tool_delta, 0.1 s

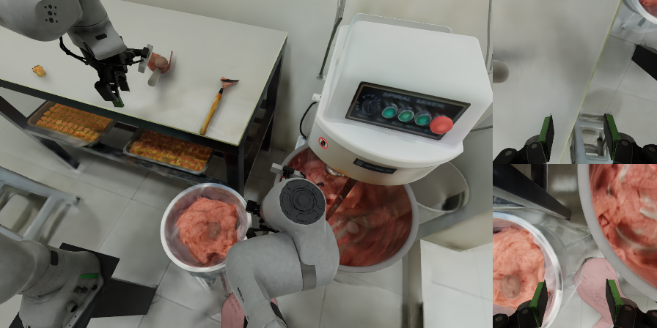R 63 655 231, -6 96 28, 96 13 -25, 68. L -350 468 514, -8 100 1, 0 1 -100, 59. Camera 1353, 0 85 52, 100 0 0

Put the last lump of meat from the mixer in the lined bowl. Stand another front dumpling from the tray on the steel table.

R505521501502504511499 L493537522502501500500
